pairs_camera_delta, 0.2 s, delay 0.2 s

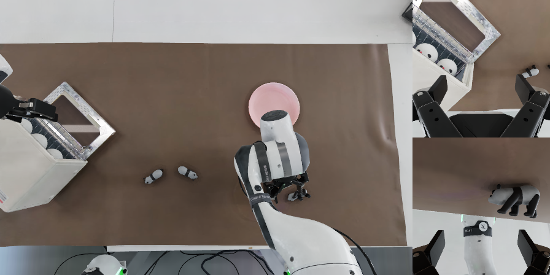R 285 207 783, 30 78 55, 92 -38 3, 88. L -420 -47 563, 2 20 98, 100 0 -2, 88. Camera 879, 0 -11 -99

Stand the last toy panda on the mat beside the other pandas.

R: position x=+60 y=+12 z=+16 rotation rx=-0.2 ry=+0.0 rz=-1.1
